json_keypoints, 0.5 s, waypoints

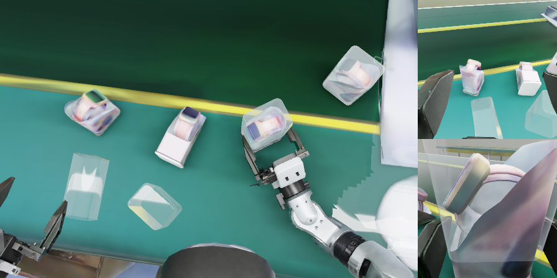R 296 -60 55, 88 47 1, 47 -88 0, 73. L 154 281 254, 89 -35 -29, -36 -93 2, 82. Camera 152 7 874, 15 5 -99, 5 -100 -4
{"right": {"points": [190.3, -116.3, 54.1, 274.3, -19.0, 55.3, 317.9, -100.7, 55.3]}, "left": {"points": [46.3, 322.0, 288.9, 135.4, 233.1, 255.3, 171.6, 328.2, 253.7]}}

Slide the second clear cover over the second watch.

{"right": {"points": [186.1, -113.2, 51.2, 271.5, -20.0, 51.0, 310.3, -89.7, 50.4]}, "left": {"points": [46.2, 322.0, 289.0, 135.4, 233.0, 255.3, 171.6, 328.1, 253.8]}}
